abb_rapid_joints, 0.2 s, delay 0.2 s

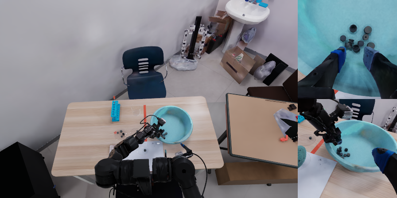R joints -64 20 11 118 5 9 28, 171 -172 225, 95 27 -18, 30 -95 12, 94. L joints -41 6 66 46 -36 3 43, 346 -108 81, 36 -39 -85, -74 -67 0, 24. Camera -147 -27 1238, 56 -1 -83, -5 -100 -2
T_ROB_R: MoveAbsJ [-64.5,20.1,10.7,118.1,5.0,9.0,28.1], vmax, fine, tool0;
T_ROB_R: g_MoveTo 94.2;
T_ROB_L: MoveAbsJ [-41.4,6.2,65.6,46.3,-35.6,2.5,42.6], vmax, fine, tool0;
T_ROB_L: g_MoveTo 23.8;

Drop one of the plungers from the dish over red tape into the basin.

T_ROB_L: MoveAbsJ [-41.5,5.0,65.1,50.3,-35.8,4.3,46.2], vmax, fine, tool0;
T_ROB_L: g_MoveTo 22.8;
